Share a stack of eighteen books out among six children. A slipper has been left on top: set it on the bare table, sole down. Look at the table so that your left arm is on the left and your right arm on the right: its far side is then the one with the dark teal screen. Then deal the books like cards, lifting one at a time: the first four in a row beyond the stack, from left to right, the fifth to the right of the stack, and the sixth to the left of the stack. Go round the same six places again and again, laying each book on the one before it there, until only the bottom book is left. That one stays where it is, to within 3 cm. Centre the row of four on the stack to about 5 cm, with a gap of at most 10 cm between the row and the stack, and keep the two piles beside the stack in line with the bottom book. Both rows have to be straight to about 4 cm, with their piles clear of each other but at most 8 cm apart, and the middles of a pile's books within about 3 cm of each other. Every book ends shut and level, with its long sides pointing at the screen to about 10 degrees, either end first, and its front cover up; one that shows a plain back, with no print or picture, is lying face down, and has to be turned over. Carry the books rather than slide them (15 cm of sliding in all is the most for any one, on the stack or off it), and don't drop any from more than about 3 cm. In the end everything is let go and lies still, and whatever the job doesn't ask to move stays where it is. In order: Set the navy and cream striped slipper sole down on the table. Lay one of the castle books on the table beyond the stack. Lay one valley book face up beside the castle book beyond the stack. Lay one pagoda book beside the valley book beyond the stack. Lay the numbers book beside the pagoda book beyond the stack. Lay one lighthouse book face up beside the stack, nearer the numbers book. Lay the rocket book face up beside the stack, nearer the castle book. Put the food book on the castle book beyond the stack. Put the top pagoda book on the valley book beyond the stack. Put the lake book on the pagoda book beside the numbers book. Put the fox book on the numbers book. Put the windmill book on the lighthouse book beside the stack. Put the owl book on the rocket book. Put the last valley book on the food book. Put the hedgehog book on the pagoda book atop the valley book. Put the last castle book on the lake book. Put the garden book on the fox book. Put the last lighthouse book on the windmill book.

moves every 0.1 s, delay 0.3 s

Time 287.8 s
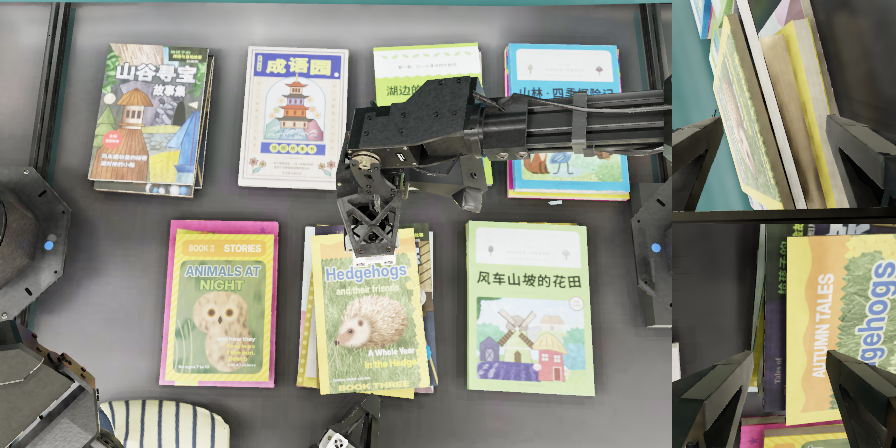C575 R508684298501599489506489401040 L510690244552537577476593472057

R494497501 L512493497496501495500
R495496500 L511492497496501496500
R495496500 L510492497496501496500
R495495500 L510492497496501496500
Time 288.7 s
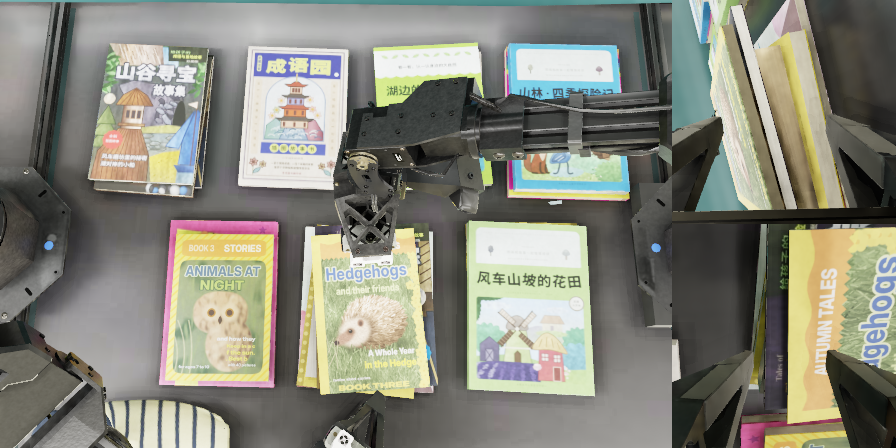C575 R507684298500599489506489401040 L511691245553536577477593471057

L508493498497501497500
L507492497497501497500
L508492498497501497500
L508492498497501497500
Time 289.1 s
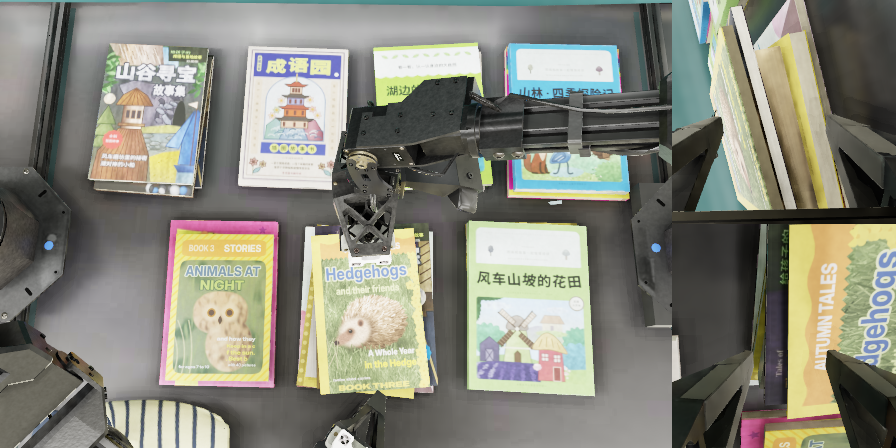C575 R507684298500599489506489401040 L512691245552537577477593471057

L508492497497501497500
L508492498497501497500
L508492498497500497500
L508492498497501497500
L508492498497501497500
L508492498497501497500
L508492498497501497500
R500503500 L508492498497501497500
R499505500 L507492498497501497500
R500508500 L507492497497501497500
R502511499 L507492498497500497500
R503512499 L508492498497501497500
R504513499 L507492498497501497500
R505514499499500497500 L505492497497500497500
R506515499499500497500 L503492497
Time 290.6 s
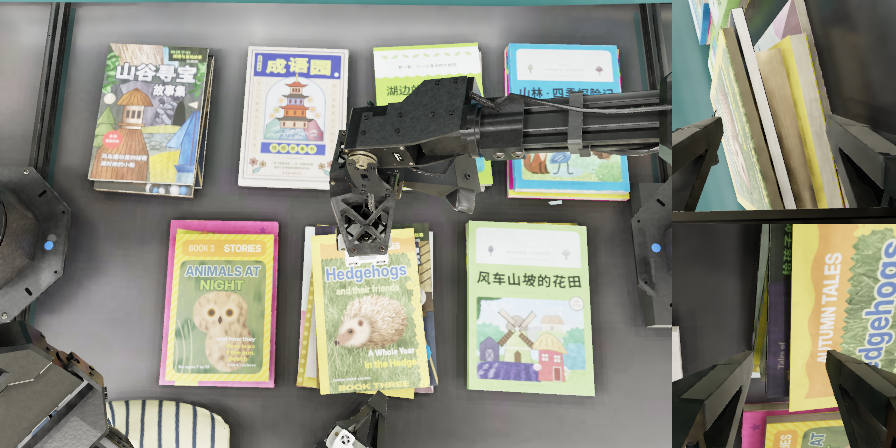C575 R505684298497599489506489401040 L512691245553537577477593471057

R506515499500500497500 L502493498
R505515499500500497500 L500494497
R505515499500500496500 L500495497
R506515499500500497500 L500495497
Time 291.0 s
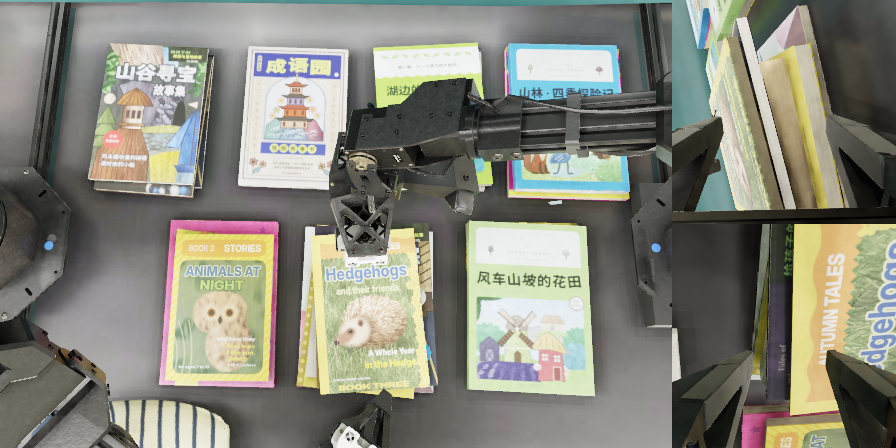C575 R505685298497599489506489401040 L513691245553537576479593469057

R505514499 L500496498
R505514499 L500496498
R505514499499500497500 L500497498
R506515499499500496500 L500498499
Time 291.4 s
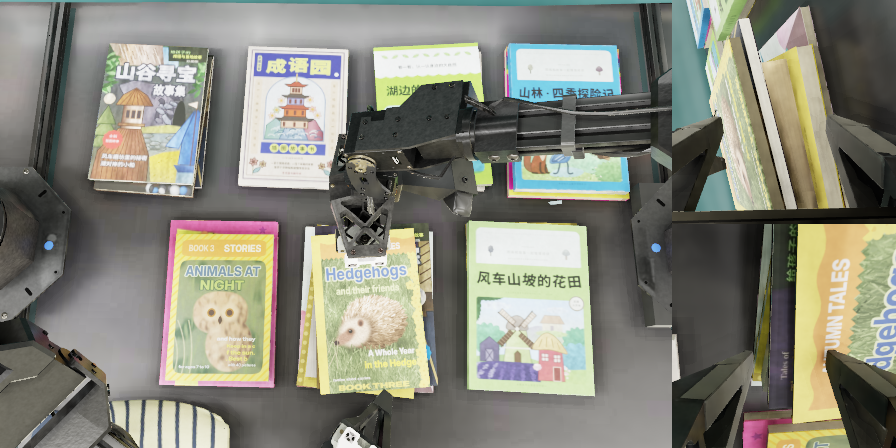C575 R505687298497599489506489401040 L513691245553537576479593469057

R506514498500499497500
R500500500500500500500
R500500500
hold
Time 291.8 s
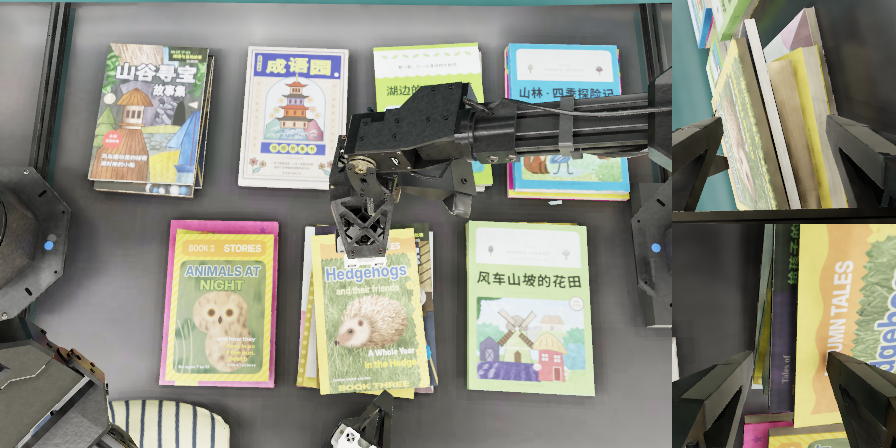C575 R505688298497599489506489401040 L514690245553538576480593468057

R500502499
R501501493
R502501486
R502501481
R504501476
R504501472
R505501472
R506502474
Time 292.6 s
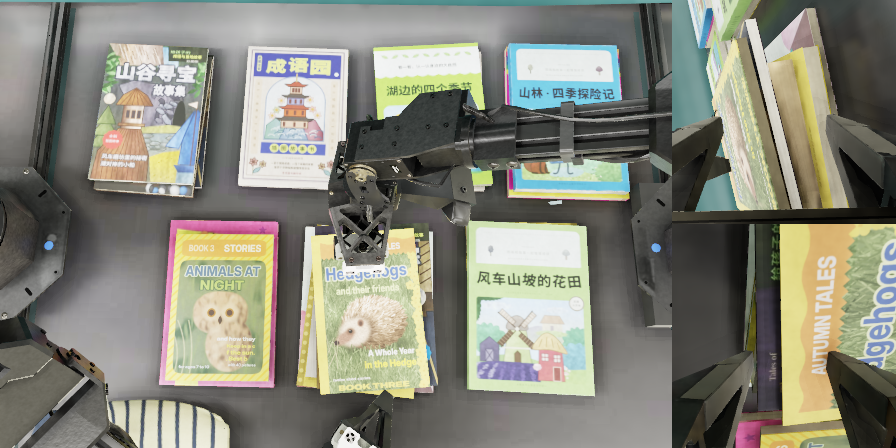C575 R505688295496599489505489401040 L514690245553538576480593468057

R505502481
R504502483
R505501484
R505502483
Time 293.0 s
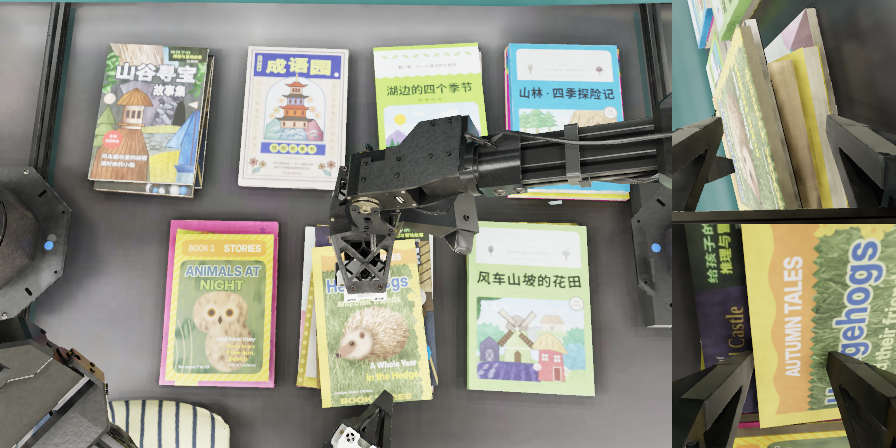C575 R505688288496599489505489401040 L514690245553538576480593468057

R505502483
R505501484
R504501484
R505502484
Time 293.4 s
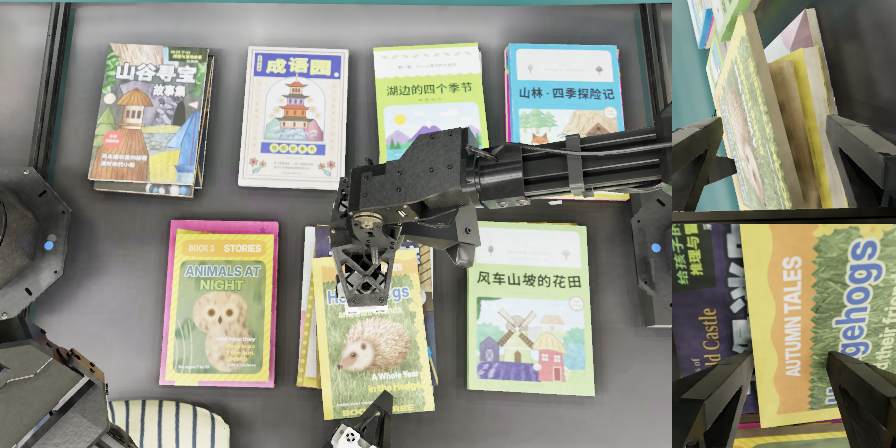C575 R505688285496599489505490401040 L514690245554538576480593468057

R504501487
R504502491
R504501493
R504502493
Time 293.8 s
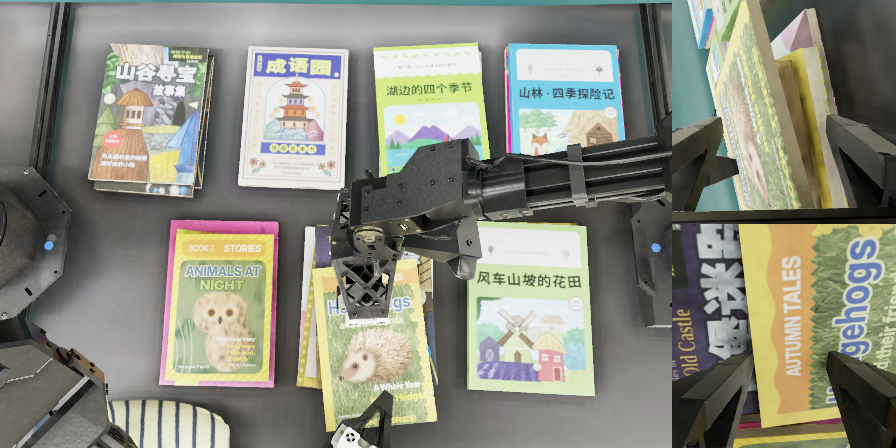C575 R505688282496599489505490401040 L514690245554538576480593468057

R505502493
R505502493
R504502494
R502502496
R501501498
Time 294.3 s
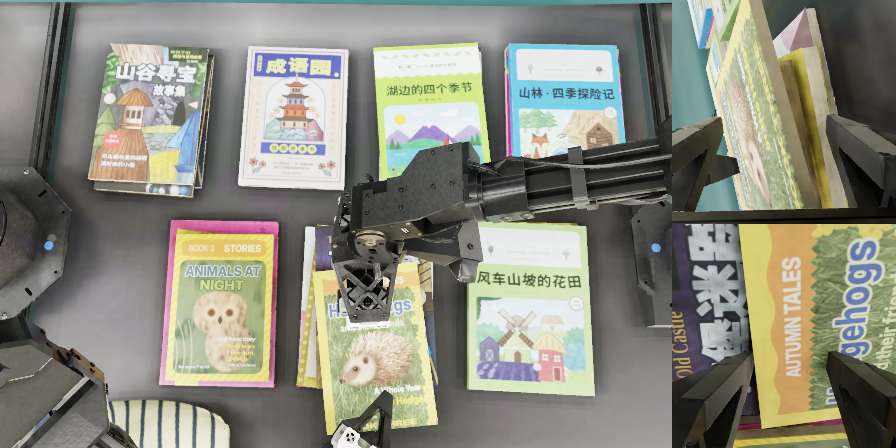C575 R506688281496599489505490401040 L514690245553538576480593468057

R502501499
hold
R501502500
hold
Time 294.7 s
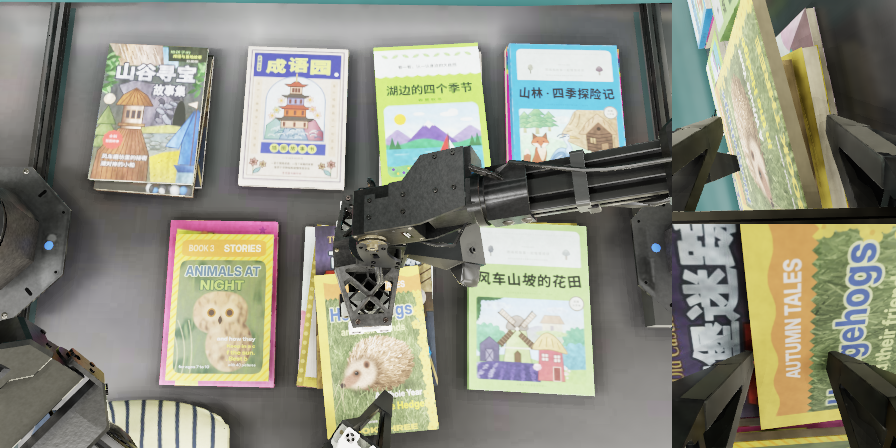C575 R506688280496599489506489401040 L514690245554538576480593468057

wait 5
L500494499501500496491
L499489499502499493491
L498487499502499491486
L498485498503499490490
R502488506 L498485498503499491487
R505475510 L498485499503499491491
R505469512 L499487499502499493495
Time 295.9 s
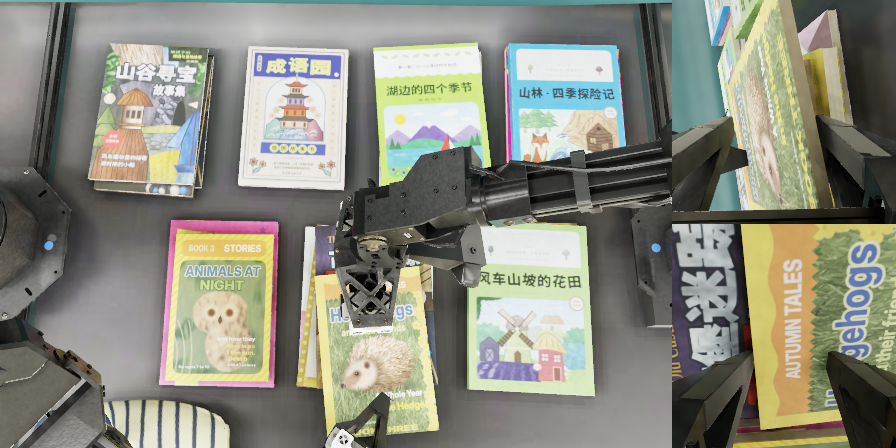C575 R506688280496599489506489401040 L513687245556532577488594469043

R510465518 L499487499502499492490
R518467522500501503500 L499485499502499491490
R516477520500502503500 L499488498502500493495
R512487516 L499492499501500497477
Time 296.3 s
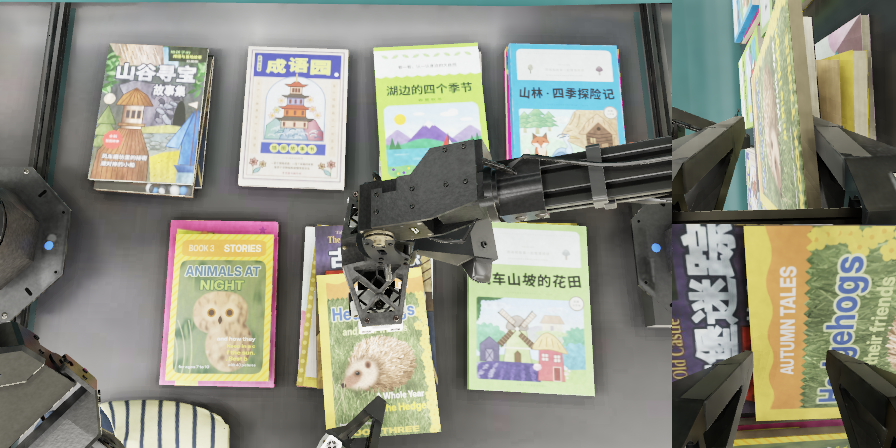C575 R509682280499599489507489401040 L513683244557524578497596472030

R510493512 L499495499500500499477
R510494511 L499495500500500499490
R510494512 L500496500501500499493
R510494513 L500495499500500499493
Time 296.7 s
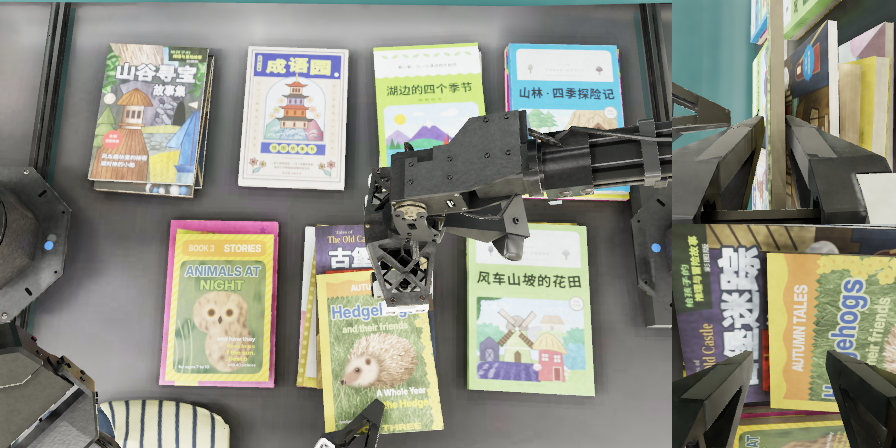C575 R515676284498599489507489401040 L513680244558520579504596473010

R510495511 L500493499500500499493
R511495511 L500487500
R511496511 L500482502
R512497511 L500478508
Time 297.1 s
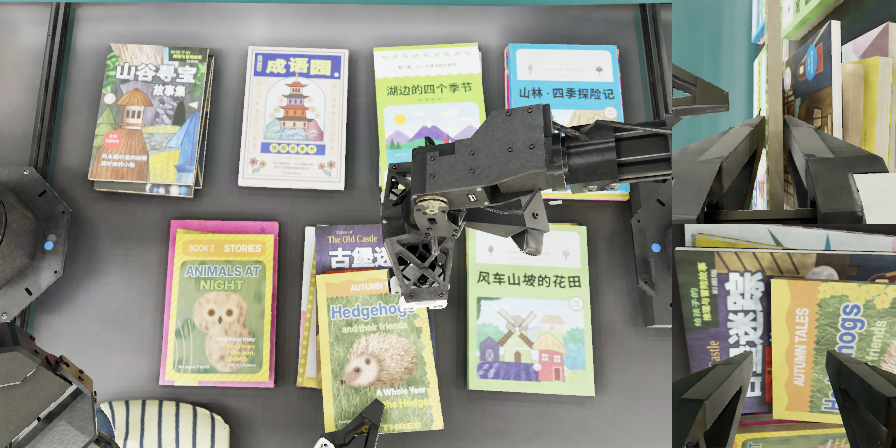C575 R519675285498599489507489401040 L513680244558519579504596473009

R511497511 L501480514
R511496511 L501483525500501500493
R512498510 L502485535498501499493
R511497510 L501488544
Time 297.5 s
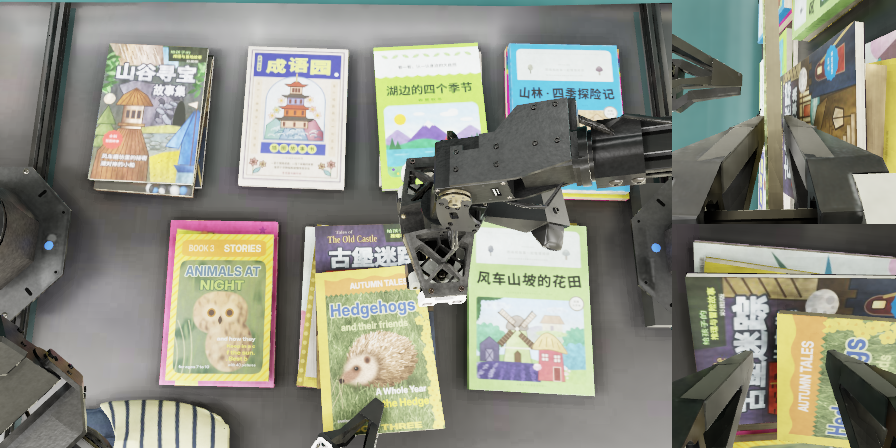C575 R524674286498599489507489401040 L512675245559520579504596473009

R511498509 L500492546498500499493
R507498509 L500495533
R507499509 L498497531499501500493
R509499509 L496497535
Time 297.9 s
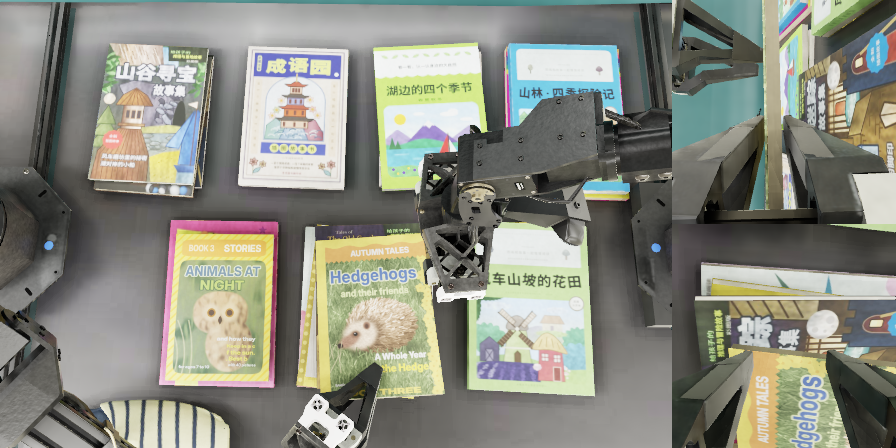C575 R529673287497599489507489401040 L512670256560522577505595470009

R507499509 L496499530499501500493
R508500508 L496500535499500500493
R508500509 L494502538499501500493
R506500508 L495502534
